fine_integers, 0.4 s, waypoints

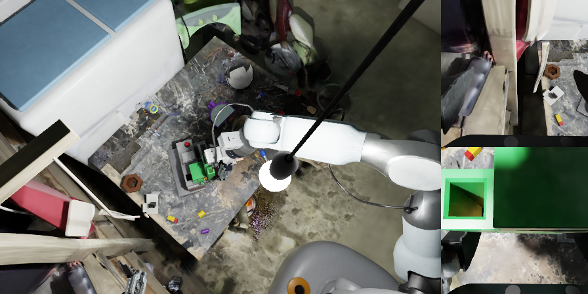R 647 -163 173, 36 41 -84, 76 -66 0, 75. L 659 217 439, 82 -11 -56, -15 -99 -1, 92. Camera 483 17 1099, 17 -28 -94, -85 -53 0
64740,-16333,17312,-25542,-11678,-7585,7484,65929,21657,43943,27201,-2075,14402,9220

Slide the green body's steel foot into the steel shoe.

64740,-16333,17312,-25561,-11644,-7513,9220,65929,21657,43942,27201,-2075,14402,9220
